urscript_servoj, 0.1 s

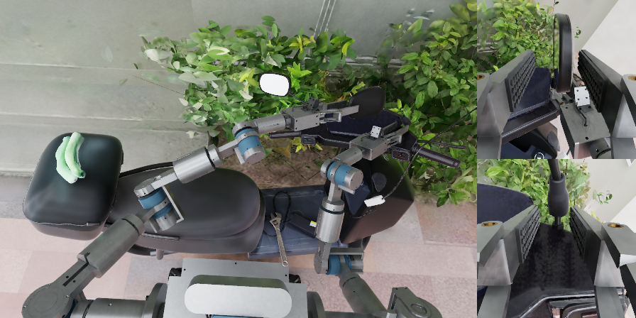R joints 136 -99 -87 -91 -63 72 2, 635 -537 1108, 59 -78 -19, -62 -59 52, 31. L joints -153 -115 150 -54 -46 22 -31, 621 -321 1224, 39 -91 -13, -75 -40 52, 45. Camera 18 3 1984, 47 1 -89, 5 -100 2
servoj([2.3680, -1.7240, -1.5248, -1.5798, -1.0968, 1.2568, 0.0378]) # right
rq_move(170) # right
servoj([-2.6695, -2.0016, 2.6267, -0.9497, -0.7986, 0.3850, -0.5370]) # left
rq_move(133) # left

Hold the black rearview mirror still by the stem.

servoj([2.4134, -1.7074, -1.5503, -1.5209, -1.1159, 1.3176, 0.0728]) # right
rq_move(173) # right
rq_move(155) # left
